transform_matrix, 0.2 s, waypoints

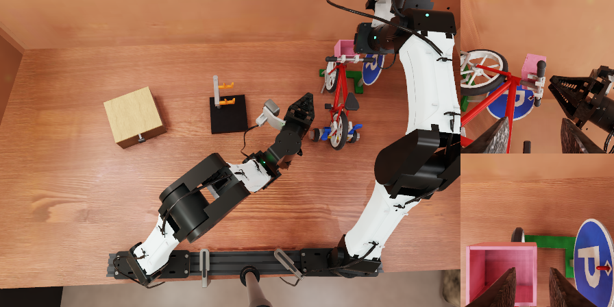R 554 -325 219, 59 -4 -81, -6 -100 1, 26. L 409 -172 170, 89 -46 3, -2 3 100, 39. Camera 60 23 786, 32 2 -95, -1 -100 -2
right matrix: 0.805 -0.060 0.591 0.554 -0.045 -0.998 -0.040 -0.325 0.592 0.006 -0.806 0.219; gripper: 0.026
left matrix: 0.464 -0.021 0.886 0.409 0.886 0.034 -0.463 -0.172 -0.020 0.999 0.035 0.170; gripper: 0.039

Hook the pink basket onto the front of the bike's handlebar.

right matrix: 0.788 -0.059 0.613 0.541 -0.042 -0.998 -0.041 -0.326 0.615 0.006 -0.789 0.255
left matrix: 0.464 -0.019 0.886 0.409 0.886 0.034 -0.463 -0.172 -0.021 0.999 0.032 0.170; gripper: 0.040
